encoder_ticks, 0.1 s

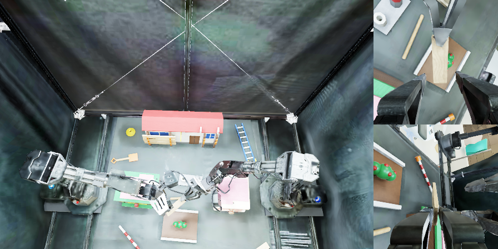R joints -15 8 37 -75 -50 -27, -47 2 155, -57 75 -32, 5 43 90, 4. L joints -9 -8 21 1 45 -45, -65 61 188, -7 -51 -86, -81 -47 35, 41. Camera -216 4 1238, 43 -1 -90, 2 -100 2
1880,2134,2470,1198,1478,1743,4,1948,1955,2290,2062,2556,1536,41

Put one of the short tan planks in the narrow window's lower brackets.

1843,2086,2490,1149,1469,1844,1,1941,1953,2295,2153,2548,1440,42
